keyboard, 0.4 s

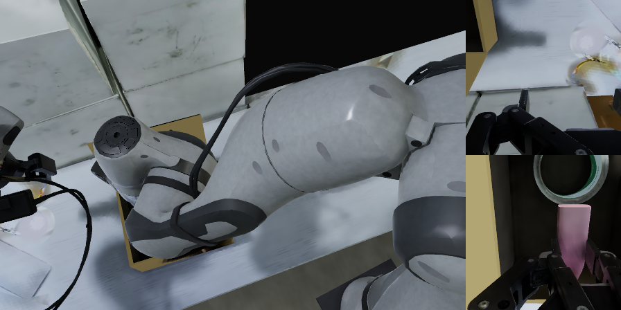R -162 838 266, 0 100 0, 30 0 -95, 30. L -386 702 273, -5 99 16, -96 0 -29, 87. Camera 951, 0 90 43, 100 0 0

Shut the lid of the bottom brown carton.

R> d9 r25 w1 x29
